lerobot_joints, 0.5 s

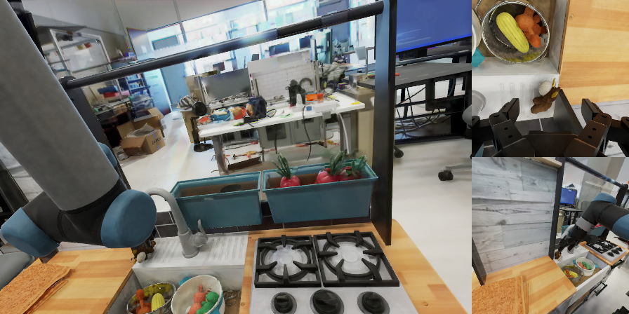R joints -189 11 71 -183 -73 168, 648 109 253, 24 26 -94, -12 96 24, 78. Camera 246 -323 625, 90 23 -38, 17 -96 -21
{"j1.pos": -188.8, "j2.pos": 10.7, "j3.pos": 70.9, "j4.pos": -183.4, "j5.pos": -72.9, "j6.pos": 168.0, "grip.pos": 91}

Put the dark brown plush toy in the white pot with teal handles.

{"j1.pos": -187.7, "j2.pos": 19.1, "j3.pos": 57.2, "j4.pos": -177.4, "j5.pos": -71.9, "j6.pos": 164.7, "grip.pos": 91}
